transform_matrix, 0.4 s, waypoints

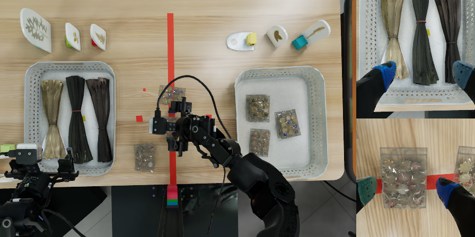R 281 0 18, 4 41 -91, 100 -9 0, 71. L 226 295 153, 57 -2 -82, -2 -100 1, 70. Camera 302 -13 855, 0 -1 -100, -3 -100 1
right matrix: 0.077 0.996 0.037 0.281 0.910 -0.085 0.406 0.000 0.408 0.003 -0.913 0.018; gripper: 0.071
left matrix: 0.819 -0.022 0.573 0.226 -0.014 -1.000 -0.018 0.295 0.573 0.007 -0.819 0.153; gripper: 0.070

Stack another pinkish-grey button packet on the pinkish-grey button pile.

right matrix: 0.078 0.996 0.033 0.278 0.908 -0.085 0.410 0.001 0.412 -0.002 -0.911 0.016; gripper: 0.003
left matrix: 0.820 -0.021 0.572 0.226 -0.013 -1.000 -0.018 0.295 0.572 0.007 -0.820 0.153
